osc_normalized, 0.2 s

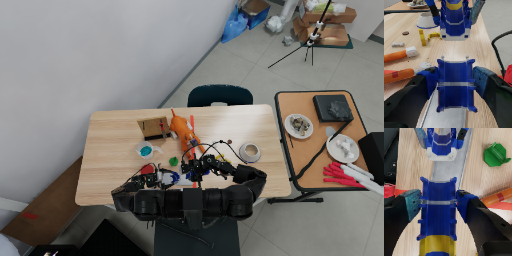R 193 22 142, -2 49 -87, 99 13 5, 38. L 186 87 109, 14 -98 -11, -99 -13 -7, 38. Camera -122 -6 1276, 46 1 -89, -2 -100 -1

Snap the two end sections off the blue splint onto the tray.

[0.008, -0.001, 0.001, 0.011, -0.027, 0.012, 1.00, 0.007, 0.006, -0.010, 0.030, 0.001, -0.012, 1.00]
